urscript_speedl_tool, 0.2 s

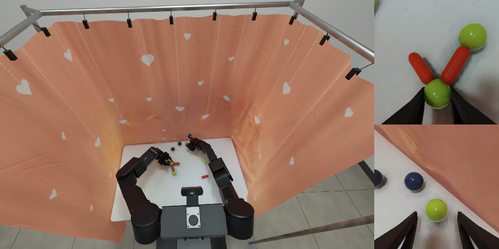R 7 1211 762, -59 63 51, 65 1 76, 52. L -139 1226 585, 62 77 -13, -58 35 -74, 33. Camera 1252, 0 78 63, 100 1 0

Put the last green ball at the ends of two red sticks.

speedl(in_tool([-0.008, -0.001, 0.033, 0.00, 0.00, 0.00]), a=5) # right
rq_move(117) # right
speedl(in_tool([0.000, 0.000, 0.000, 0.00, 0.00, 0.00]), a=5) # left
rq_move(189) # left
